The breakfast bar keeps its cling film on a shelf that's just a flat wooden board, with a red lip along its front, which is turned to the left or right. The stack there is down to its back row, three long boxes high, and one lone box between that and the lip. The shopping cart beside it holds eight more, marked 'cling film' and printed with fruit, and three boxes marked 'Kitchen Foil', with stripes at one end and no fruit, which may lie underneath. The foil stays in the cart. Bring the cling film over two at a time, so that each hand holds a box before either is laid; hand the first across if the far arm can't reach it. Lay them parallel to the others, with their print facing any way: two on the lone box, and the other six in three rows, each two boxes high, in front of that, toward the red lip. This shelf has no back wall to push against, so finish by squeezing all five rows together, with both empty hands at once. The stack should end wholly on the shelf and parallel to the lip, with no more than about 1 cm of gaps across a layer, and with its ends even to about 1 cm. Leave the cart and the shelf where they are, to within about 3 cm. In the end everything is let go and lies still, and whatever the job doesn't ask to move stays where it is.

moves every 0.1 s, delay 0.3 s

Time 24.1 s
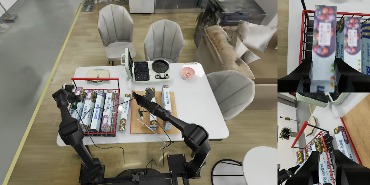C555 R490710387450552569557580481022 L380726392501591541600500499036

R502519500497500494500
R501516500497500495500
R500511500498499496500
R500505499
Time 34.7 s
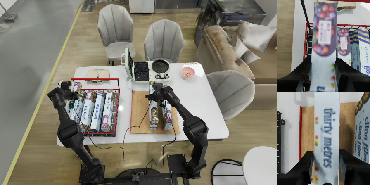C555 R521722390474590535596526506043 L381714392501587550600500498037

R500504500
hold
hold
hold
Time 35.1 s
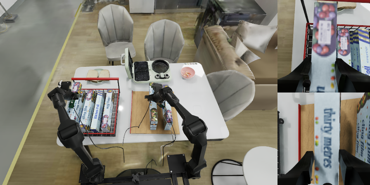C555 R520724390474591533596526505043 L381714392501587550600500498037

R500503500
R500507501
R499512501 L503500500
R499516502 L505501500499500499490
R499516501 L522501501499500495490
R499514501 L539501502498500491490
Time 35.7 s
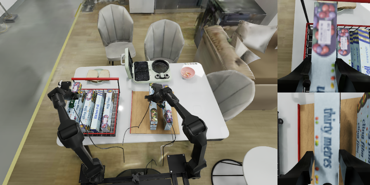C555 R520726390474591533596526504043 L381714392501587550600500498037

R499508501 L563501504497501486490
R499504501 L581502505497502482490
R500503500500500500526 L591504503495502480490
R500502499500499500526 L593505502495502479490
